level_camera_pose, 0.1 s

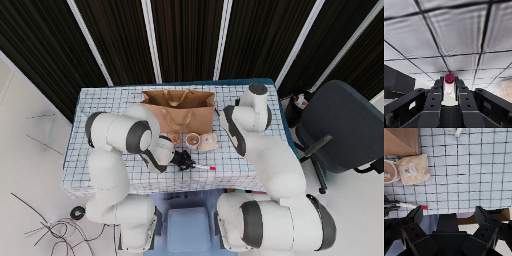R 243 946 503, 0 100 0, 100 0 -2, 81. L 8 1205 418, 78 61 -13, 16 0 99, 15. Camera 1227, 0 88 48, 100 0 0
R561737376500600500600500498081 L502801354578561487516500599015

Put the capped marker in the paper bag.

R561736376500600500600500498081 L502797354577562486517500599000
